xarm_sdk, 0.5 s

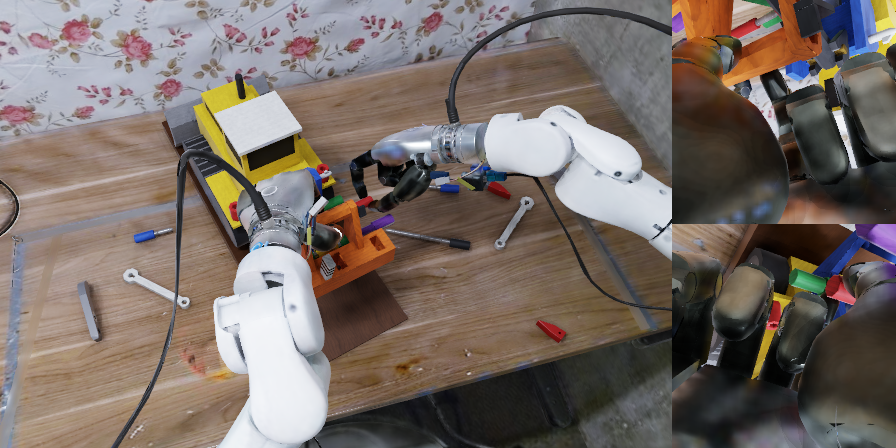R 548 -104 188, -14 70 -70, -98 -19 1, 10, tips 54 -144 238, 54 -165 238, 48 -134 149, 70 -130 139, 78 -143 115. L 488 -23 261, 24 -45 -86, 94 31 11, 18, tips -23 143 236, -24 169 236, -7 147 143, 14 148 139, 24 161 123. Camera 64 92 893, 54 -16 -83, -29 -96 0
right.set_servo_cartesian([548.0, -104.5, 188.2, 179.3, 45.9, -79.6])
right.set_gripper_position(93)
right.move_thumb(54.2, -144.0, 237.7)
right.move_index(54.1, -165.0, 238.4)
right.move_middle(48.3, -134.0, 149.2)
right.move_ring(70.2, -130.1, 139.0)
right.move_little(78.3, -142.9, 115.4)
left.set_servo_cartesian([488.1, -22.9, 261.3, 172.8, 29.8, 104.6])
left.set_gripper_position(159)
left.move_thumb(-23.1, 142.6, 236.1)
left.move_index(-24.0, 168.8, 236.2)
left.move_middle(-6.8, 147.5, 142.7)
left.move_ring(13.8, 148.2, 139.1)
left.move_little(24.2, 161.2, 122.7)

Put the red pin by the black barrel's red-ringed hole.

right.set_servo_cartesian([542.6, -88.7, 189.3, 179.6, 45.9, -79.3])
right.set_gripper_position(0)
right.move_thumb(54.1, -143.7, 237.9)
right.move_index(54.2, -164.8, 238.3)
left.set_servo_cartesian([488.0, -22.9, 261.2, 172.9, 29.8, 104.6])
left.set_gripper_position(0)
left.move_thumb(-23.2, 142.5, 236.2)
left.move_index(-24.1, 169.0, 236.3)
left.move_middle(-6.8, 147.5, 142.6)
